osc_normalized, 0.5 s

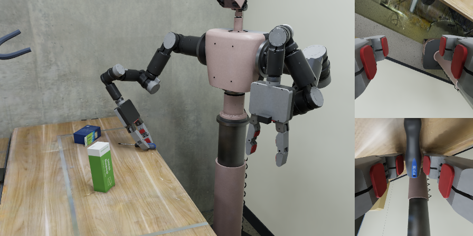R 262 -352 17, -28 45 -85, -86 -52 1, 45. L 346 423 258, 1 -1 -100, 1 -100 1, 105. Base. Camera 1373 1079 835, -64 -69 -34, -73 68 0

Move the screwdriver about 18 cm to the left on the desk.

[0.000, 0.000, 0.000, 0.000, 0.000, 0.000, 0.16, 0.000, 0.000, 0.000, 0.000, 0.000, 0.000, -1.00, 0.000, 0.000, 0.000]
